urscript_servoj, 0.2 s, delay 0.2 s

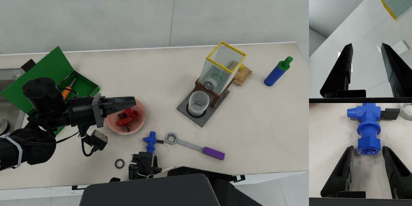R joints 71 139 -76 14 -66 77, 254 3 24, 81 -19 -56, -22 -98 2, 34. L joints -26 100 -52 -47 -56 143, 331 37 300, 14 -99 -4, 67 13 -73, 38. Camera 98 -2 722, 47 -4 -88, -9 -100 0
servoj([1.2478, 2.4220, -1.3190, 0.2489, -1.1482, 1.3359]) # right
rq_move(172) # right
servoj([-0.4522, 1.7519, -0.9129, -0.8277, -0.9858, 2.4971]) # left
rq_move(163) # left

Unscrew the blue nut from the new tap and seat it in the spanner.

servoj([1.2413, 2.4174, -1.3171, 0.2420, -1.1482, 1.3298]) # right
rq_move(216) # right
rq_move(165) # left
